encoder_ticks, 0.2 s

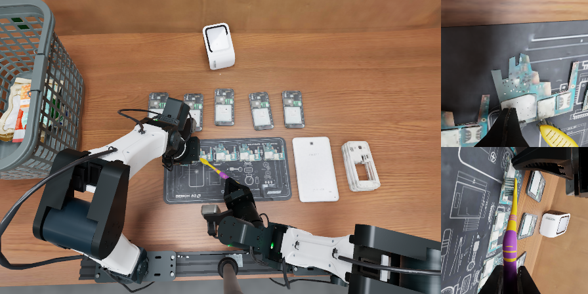R joints 75 91 18 27 47 -59, 202 2 72, 84 29 -45, 40 22 89, 11. L joints -17 105 54 -32 14 -19, 290 109 19, 4 -29 -96, -2 -96 29, 0. Camera 63 32 783, 32 -1 -95, -3 -100 0
2898,3080,2256,2354,2582,1380,11,1853,3240,2657,1687,2210,1837,0

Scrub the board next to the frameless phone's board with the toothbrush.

2833,3143,2295,2421,2530,1326,0,1853,3248,2659,1693,2204,1824,0
